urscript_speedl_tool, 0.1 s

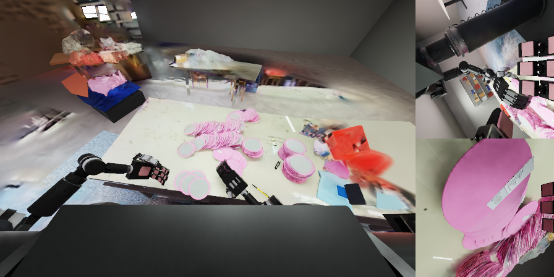R 154 883 345, -74 63 21, 11 -19 97, 100, tips -32 88 164, 22 193 213, 19 219 189, 20 239 159. L -279 676 317, 80 -6 60, -37 -83 41, 61, tips -26 -97 158, -21 -160 172, -29 -183 149, -28 -199 119. Base. Camera 932, 0 76 65, 100 0 0

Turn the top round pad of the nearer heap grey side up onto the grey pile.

speedl(in_tool([0.024, 0.025, -0.047, -0.20, -0.51, -0.37]), a=5) # right
rq_move(37) # right
set_thumb([0.000, 0.000, 0.000]) # right
set_index([0.000, 0.000, 0.000]) # right
set_middle([-0.009, -0.004, -0.003]) # right
set_ring([0.000, 0.000, 0.000]) # right
speedl(in_tool([0.000, 0.000, 0.000, 0.00, 0.00, 0.00]), a=5) # left
rq_move(130) # left
set_thumb([0.000, 0.000, 0.000]) # left
set_index([0.000, 0.000, 0.000]) # left
set_middle([0.000, 0.000, 0.000]) # left
set_ring([0.000, 0.000, 0.000]) # left
set_base([0.000, 0.000, 0.00])
